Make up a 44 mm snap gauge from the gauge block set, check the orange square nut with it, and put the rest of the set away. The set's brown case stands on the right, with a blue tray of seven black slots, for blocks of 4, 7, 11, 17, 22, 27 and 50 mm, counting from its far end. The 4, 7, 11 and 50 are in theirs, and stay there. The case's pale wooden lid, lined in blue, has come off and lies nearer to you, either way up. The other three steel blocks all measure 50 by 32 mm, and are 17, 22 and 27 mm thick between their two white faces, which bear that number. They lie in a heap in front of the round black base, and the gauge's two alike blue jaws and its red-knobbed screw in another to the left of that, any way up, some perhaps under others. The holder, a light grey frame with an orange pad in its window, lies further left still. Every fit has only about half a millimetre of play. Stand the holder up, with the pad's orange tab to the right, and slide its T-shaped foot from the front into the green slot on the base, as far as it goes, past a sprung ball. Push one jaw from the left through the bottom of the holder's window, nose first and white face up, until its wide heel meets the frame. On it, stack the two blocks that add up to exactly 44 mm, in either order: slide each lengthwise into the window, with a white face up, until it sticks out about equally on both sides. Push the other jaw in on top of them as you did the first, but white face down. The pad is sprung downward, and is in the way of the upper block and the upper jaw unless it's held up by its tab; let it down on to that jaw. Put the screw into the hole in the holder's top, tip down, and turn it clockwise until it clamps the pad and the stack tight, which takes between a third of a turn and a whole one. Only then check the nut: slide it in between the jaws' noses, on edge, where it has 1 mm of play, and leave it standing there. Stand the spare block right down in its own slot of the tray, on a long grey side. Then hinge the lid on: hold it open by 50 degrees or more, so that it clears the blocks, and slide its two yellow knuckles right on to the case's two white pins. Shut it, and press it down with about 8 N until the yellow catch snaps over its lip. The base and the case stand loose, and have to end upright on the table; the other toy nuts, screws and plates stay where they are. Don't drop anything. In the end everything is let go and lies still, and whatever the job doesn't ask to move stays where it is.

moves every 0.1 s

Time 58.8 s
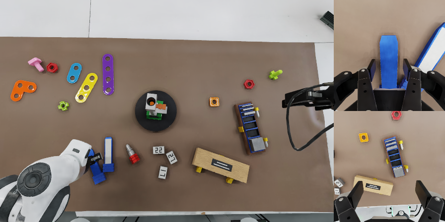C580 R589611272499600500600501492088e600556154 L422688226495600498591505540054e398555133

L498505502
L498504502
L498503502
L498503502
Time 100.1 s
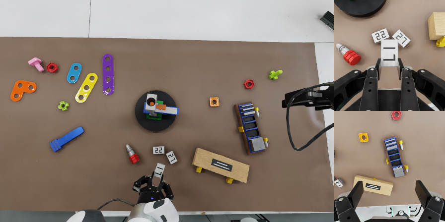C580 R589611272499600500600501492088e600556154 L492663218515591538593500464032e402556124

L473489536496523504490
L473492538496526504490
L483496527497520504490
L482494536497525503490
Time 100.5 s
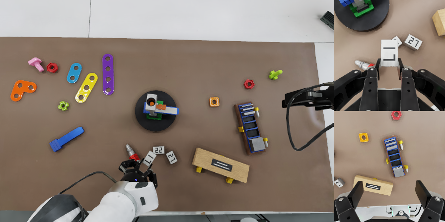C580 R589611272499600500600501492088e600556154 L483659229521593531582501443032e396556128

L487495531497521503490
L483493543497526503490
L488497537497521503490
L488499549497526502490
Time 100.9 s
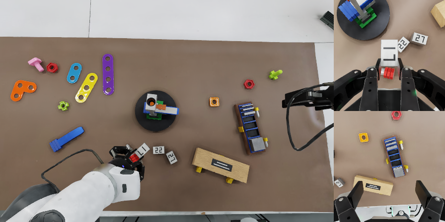C580 R589611272499600500600501492088e600556154 L476655237528593524567500425032e393556131

L494504543498520502490
L492506556498526502490
L496509548498520503490
L494511560499526502490
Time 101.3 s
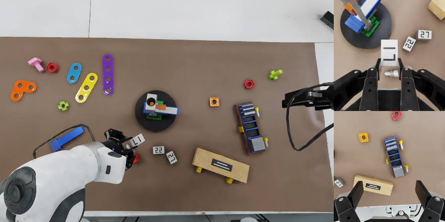C580 R589611272499600500600501492088e600556154 L471653247534592517548498412032e394555138

L498512551499520502490
L495513565500527501490
L496516573500531501490
L496520583501535500490
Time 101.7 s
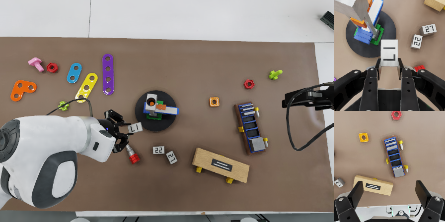C580 R589611272499600500600501492088e600556154 L468652260541591508522498402032e401557149

L499527582501532500490
L503535575501528500490
L510541559500520501490
L514544544499515502490
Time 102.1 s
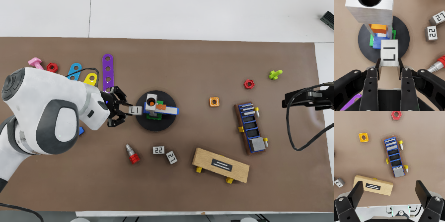C580 R589611272499600500600501492088e600556154 L468657278545589499496501400032e412562166

L516541529499509502490
L516537518498506502490
L512530512498503501490
L507525511
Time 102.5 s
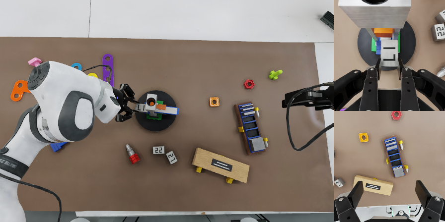C580 R589611272499600500600501492088e600556154 L473663280544590497490501401032e417566172

L503521512
L500520513
L499520513
L499520513
L499520513
L499520513
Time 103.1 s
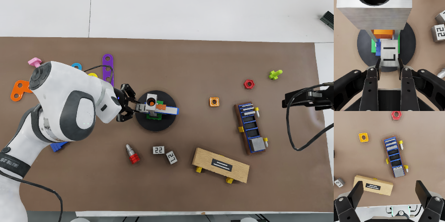C580 R589611272499600500600501492088e600556154 L473664281544590496490501401032e418566173

L500519512
L500517509
L501512505
L501506502
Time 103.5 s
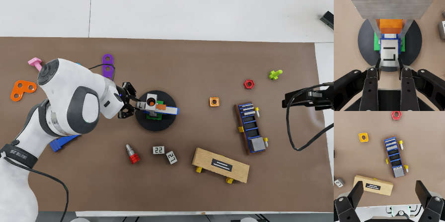C580 R589611272499600500600501492088e600556154 L473669284543590495489500401032e419569176

hold
L500496498
L499496497
L499497496
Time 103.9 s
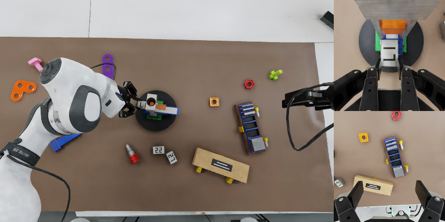C580 R589611272499600500600501492088e600556154 L474669284543590496489500401032e420569177

L498497496
L498497496
L498497496
L498497496
L498498496
L498499495
L498500495
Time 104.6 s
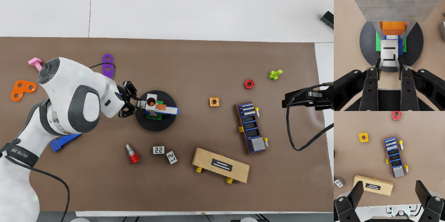C580 R589611272499600500600501492088e600556154 L474668284543590496489501401032e420569177

L498501495
L499501496
L499501498
hold
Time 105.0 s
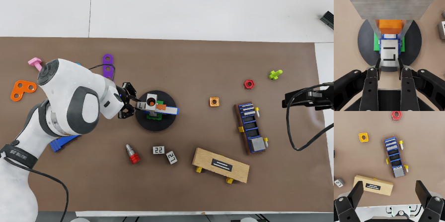C580 R589611272499600500600501492088e600556154 L473668283544590495489500401032e419568176

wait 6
L504500500
L507501499500501501490
L510501499
L513502498
L511502500
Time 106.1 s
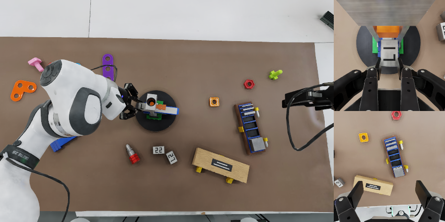C580 R589611272499600500600501492088e600556154 L475668282543590495488500401032e420568176

L508502501
L504502503
L503502503
L503502503
L503502503
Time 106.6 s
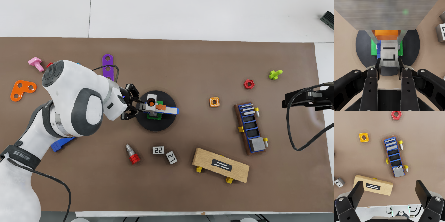C580 R589611272499600500600501492088e600556154 L476668282544590495488500401032e420568176

L503502503
L503502503
L503502503
L502502503
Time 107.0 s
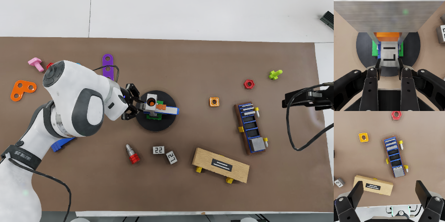C580 R589611272499600500600501492088e600556154 L477668282544590495489500401032e420568176

L501502503
L500502502
L500502502
L500502502
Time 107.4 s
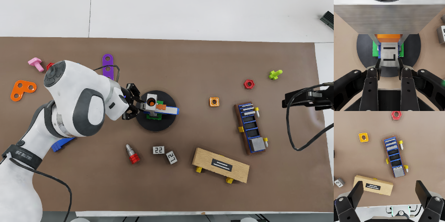C580 R589611272499600500600501492088e600556154 L477668282543590495489500401032e420569176

L499502502
L499501501
L498500501
L497499501
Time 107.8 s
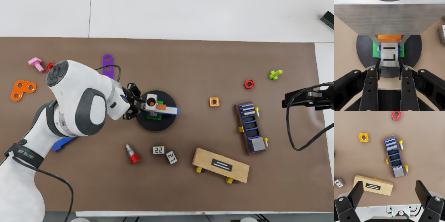C580 R589611272499600500600501492088e600556154 L477669283543590495489500401032e421569176

L498499501
L498499500
L498499500
L498499500
L498499500
L498499500
L498499500
L499499500
L500499500
L504500499
L507500499
L511500499
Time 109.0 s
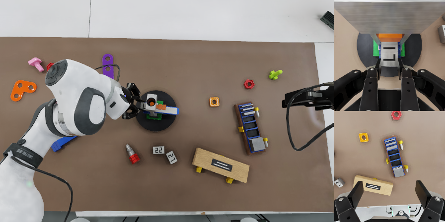C580 R589611272499600500600501492088e600556154 L477669283543590495489500401032e421569176

L515501499
L518502498
L521504498
L519506499
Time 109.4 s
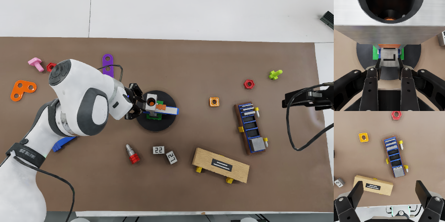C580 R589611272499600500600501492088e600556154 L480668282543590495489499401032e421569177

L516508499
L512508500
L509508500
L508506500
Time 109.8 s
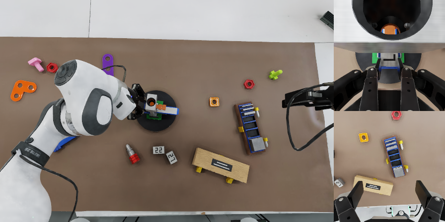C580 R589611272499600500600501492088e600556154 L481669282542590494488499401032e422570177

L508505500
L508504500
L508504500
L507504500
L505503501
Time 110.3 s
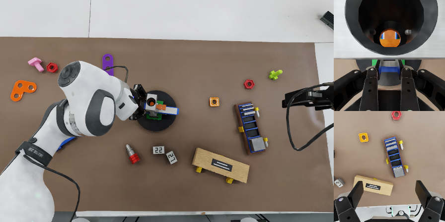C580 R589611272499600500600501492088e600556154 L483670282542591494488499401032e423570177

L502501501
hold
hold
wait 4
L500500500500500500528
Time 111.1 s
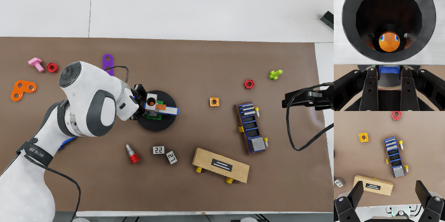C580 R589611272499600500600501492088e600556154 L483670282542591495488500401032e423570177

L500500500500500500528
L500499500500500501528
L500499498499500501520
L499496497499501501508
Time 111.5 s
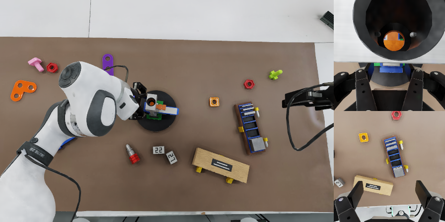C580 R589611272499600500600501492088e600556154 L483670283542591496489501401060e423570177

L498494497
L496488497
L493482497
L489475492498498502500
L485470487497495503500
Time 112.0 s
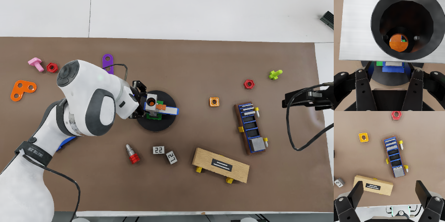C580 R589611272499600500600501492088e600556154 L483668284543590498492501400060e422570177

L481468474496489505500
L479469462495485508500
L479475445494477510500
L480480435494471511500
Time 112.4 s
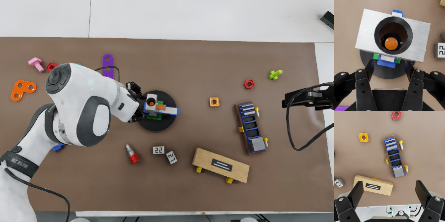C580 R589611272499600500600501492088e600556154 L481660279538592502513497401060e418565170

L481486425495465511500
L481490419495462511500
L483493419496460510500
L486496423498461509500
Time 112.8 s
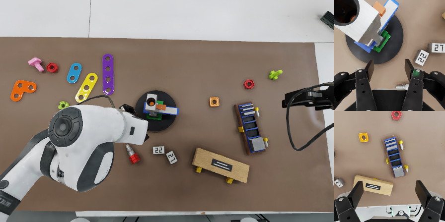C580 R589611272499600500600501492088e600556154 L480658261526596510553495416060e410558155

L488497442499472507500
L495501448501471506500
L499505453502469507500
L498505464502475506500
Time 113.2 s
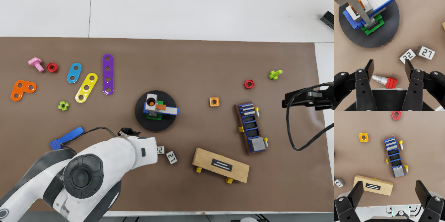C580 R589611272499600500600501492088e600556154 L483659247517597516579496438060e405556147

L507509464503472506500
L510510467505469506500
L506508475505475506500
L513511475506473505500
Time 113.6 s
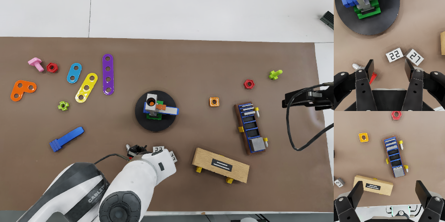C580 R589611272499600500600501492088e600556154 L490662238509597521593499464060e406556145

L504509486505480505500
L511514486507474505500
L517518485508470505500
L514516489507475506500
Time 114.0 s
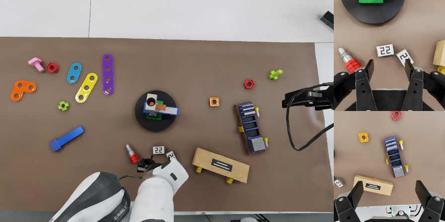C580 R589611272499600500600501492088e600556154 L497665230503596527600499492060e410556145

L522518487508472506500
L523519490509470506500
L526521491511466505500
L525524493511471505500
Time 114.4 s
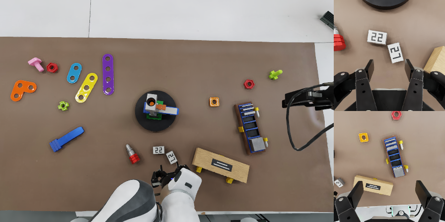C580 R589611272499600500600501492088e600556154 L506672223493594532597499524060e417558149

L521525498510475505500
L512522505508483505500
L505518511507488505500
L498511515506494505500
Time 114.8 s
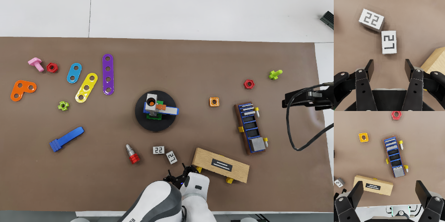C580 R589611272499600500600501492088e600556154 L512681220487593533591498542060e426562153

L494505516506497506500
L492499515506499506500
L492495514506500505500
L491493513505500505500
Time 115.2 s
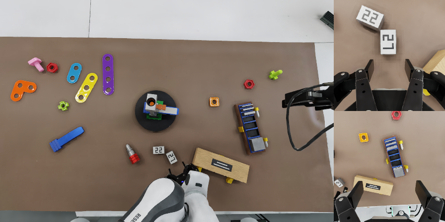C580 R589611272499600500600501492088e600556154 L513683220486593533590498544060e428563155

L491493513505501505500
L491493513505501505500
L491493512505501505500
L492494511504500505500
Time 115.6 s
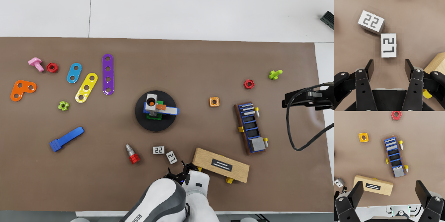C580 R589611272499600500600501492088e600556154 L512682222484592536590499543060e428563155

L495496508503500503500
L497498505
L499500502
hold
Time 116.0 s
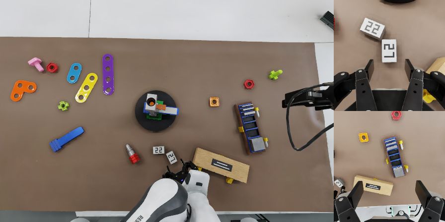C580 R589611272499600500600501492088e600556154 L511681224482591538590500543060e428563155

hold
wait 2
L500503499500500500494
L500505500500500500494
L500509501500500500494
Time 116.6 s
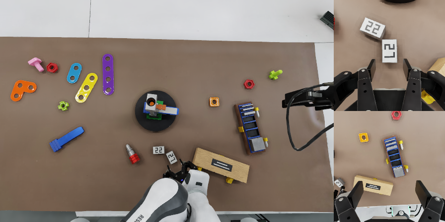C580 R589611272499600500600501492088e600556154 L510682224481591538590500543054e428563155

L499513501
L500516502
L500519503
L501518503
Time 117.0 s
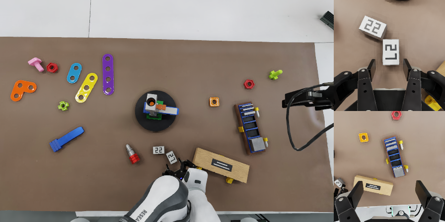C580 R589611272499600500600501492088e600556154 L509686225480590538590502544054e430564157

L502516503
L502512501
L502508501
L503504500
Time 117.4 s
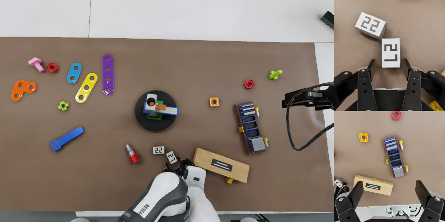C580 R589611272499600500600501492088e600556154 L509689225479590538590502544054e432565158

L503502500
L503501500
L503501500
L503501500
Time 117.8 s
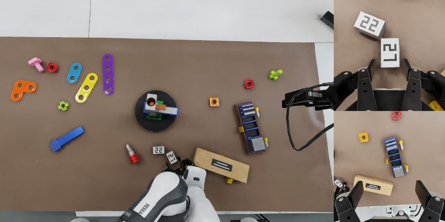C580 R589611272499600500600501492088e600556154 L510689225480590538590501544054e432565158

hold
hold
L498501499
L498501498
